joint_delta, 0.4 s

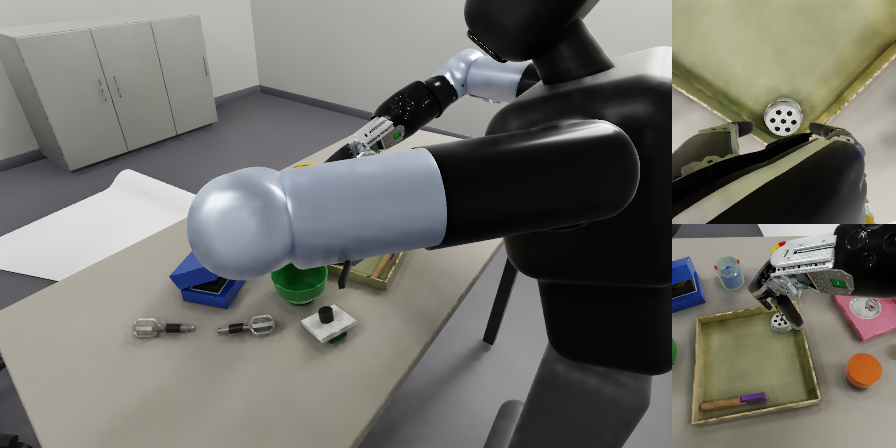R joints -106 -34 96 -79 6 25 33, 395 -9 39, 0 0 -100, 66 75 0, 56, tips 1 8 146, -9 80 135, -10 40 76, -28 43 76, -45 48 72. L joints -83 67 -88 -99 -86 26 -35, 426 236 93, 84 34 -42, 38 -92 1, 19, tips -21 24 138, -11 61 125, 0 49 79, 16 48 69, 34 54 70. Camera -32 591 496, 49 -67 -56, -81 -59 0

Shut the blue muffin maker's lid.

R500500500500500500500506t500501500i500500500r500500500 L528469477507465536476496i500500500
